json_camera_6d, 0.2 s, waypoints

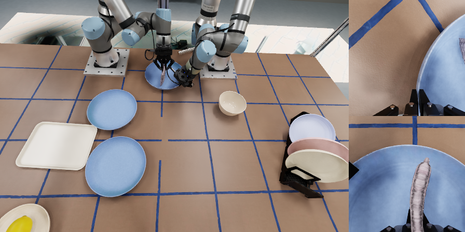R -66 -264 905, -5 79 60, -100 -1 -7, 6. L 35 -195 887, -33 25 91, -69 -72 -5, 4. Camera 707, 6 -50 -87
{"right": {"position": [-0.066, -0.264, 0.905], "rotation": [0.046, 0.607, -0.794, -0.998, -0.011, -0.066], "gripper": 0.006}, "left": {"position": [0.035, -0.195, 0.887], "rotation": [-0.646, 0.645, -0.408, -0.689, -0.723, -0.051], "gripper": 0.004}}

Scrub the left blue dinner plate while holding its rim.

{"right": {"position": [-0.036, -0.263, 0.906], "rotation": [0.052, 0.607, -0.793, -0.997, -0.007, -0.071], "gripper": 0.000}, "left": {"position": [0.035, -0.195, 0.887], "rotation": [-0.651, 0.641, -0.407, -0.685, -0.727, -0.051], "gripper": 0.000}}
